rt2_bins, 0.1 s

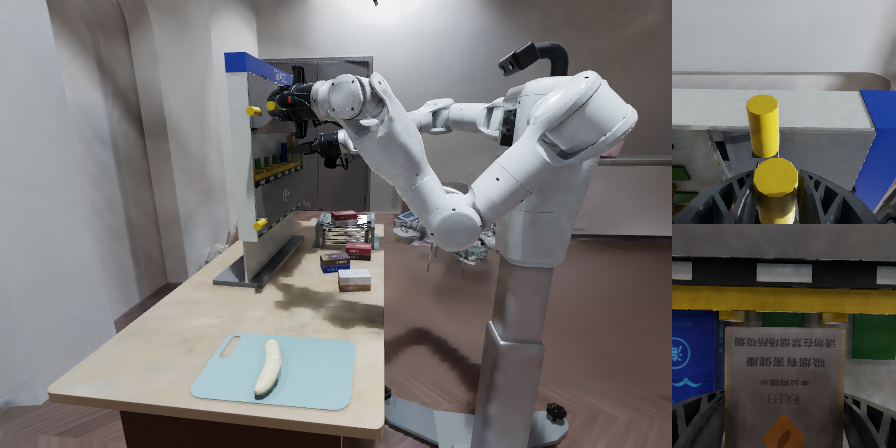R 658 -223 383, 98 0 -17, 0 100 -1, 55. L 610 91 497, 87 -50 0, 0 0 100, 20. Camera 317 903 447, 17 -95 -27, -98 -17 0

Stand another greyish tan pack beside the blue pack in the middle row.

0 135 128 128 130 128 129 118 128 128 128 128 128 128 208
